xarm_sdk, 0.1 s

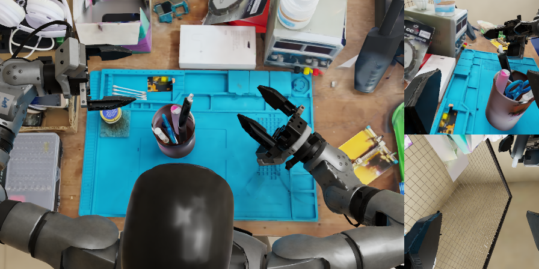R 274 -79 150, 54 82 19, -78 41 47, 79. L 293 135 189, 19 -97 -16, -98 -20 7, 80. Camera 0 -13 955, 26 2 -97, 8 -100 0
right.set_servo_cartesian([274.2, -78.9, 149.6, 67.5, 59.7, 126.9])
right.set_gripper_position(838)
left.set_servo_cartesian([292.6, 135.1, 189.4, 154.5, -80.0, -53.0])
left.set_gripper_position(848)

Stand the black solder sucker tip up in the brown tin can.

right.set_servo_cartesian([280.4, -88.3, 149.4, 67.4, 60.3, 126.2])
right.set_gripper_position(850)
left.set_servo_cartesian([292.4, 134.9, 189.3, 154.6, -79.9, -53.1])
left.set_gripper_position(850)
